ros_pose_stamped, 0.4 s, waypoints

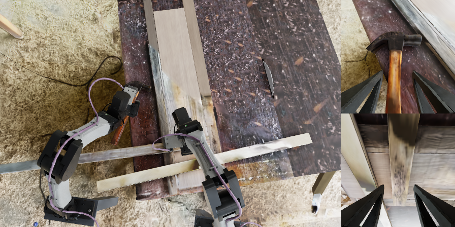R 321 -133 65, -1 -1 -100, 95 30 -2, 58. L 491 142 32, 65 -14 -75, -21 -98 0, 57. Camera 137 -98 1137, 28 5 -96, 14 -99 -1
right_pose: {position: {x: 0.3214, y: -0.1326, z: 0.0651}, orientation: {x: -0.591, y: -0.806, z: 0.010, w: 0.002}}
right_gripper: {position: 0.0583}
left_pose: {position: {x: 0.4914, y: 0.1417, z: 0.0322}, orientation: {x: 0.929, y: -0.101, z: 0.354, w: 0.037}}
left_gripper: {position: 0.0568}

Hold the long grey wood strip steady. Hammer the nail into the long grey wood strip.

right_pose: {position: {x: 0.3238, y: -0.1292, z: 0.0401}, orientation: {x: -0.599, y: -0.801, z: 0.000, w: -0.002}}
right_gripper: {position: 0.0581}
left_pose: {position: {x: 0.4989, y: 0.1441, z: 0.0228}, orientation: {x: 0.926, y: -0.107, z: 0.360, w: 0.043}}
left_gripper: {position: 0.0555}
